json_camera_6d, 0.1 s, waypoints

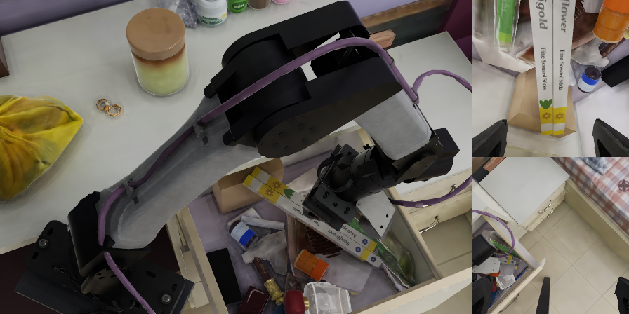R 412 -34 477, 18 3 98, 91 37 -18, 90. L 133 61 860, -32 28 91, -52 75 -41, 63. Camera 716, 1 -47 -88
{"right": {"position": [0.412, -0.034, 0.477], "rotation": [0.369, -0.928, -0.043, 0.912, 0.371, -0.176], "gripper": 0.090}, "left": {"position": [0.133, 0.061, 0.860], "rotation": [0.795, 0.599, 0.097, -0.515, 0.751, -0.412], "gripper": 0.063}}

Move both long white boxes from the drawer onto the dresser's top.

{"right": {"position": [0.412, -0.034, 0.477], "rotation": [0.369, -0.928, -0.043, 0.912, 0.371, -0.176], "gripper": 0.090}, "left": {"position": [0.135, 0.068, 0.864], "rotation": [0.796, 0.596, 0.106, -0.512, 0.756, -0.407], "gripper": 0.063}}
